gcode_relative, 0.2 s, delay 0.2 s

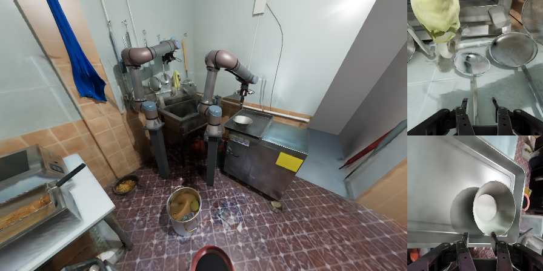R 352 -559 159, -47 8 -88, -86 21 48, 44. L 625 383 541, 40 63 -67, -81 59 6, 44. Camera -993 -372 600, 83 14 -54, 17 -99 1

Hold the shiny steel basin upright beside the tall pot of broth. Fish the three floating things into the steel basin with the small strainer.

T1 G91 G1 X-4.9 Y-0.3 Z-7.5 A0.1 B0.1 C0.3 S43.5
T2 G91 G1 X2.9 Y4.4 Z-3.8 A0.0 B0.0 C0.0 S44.0
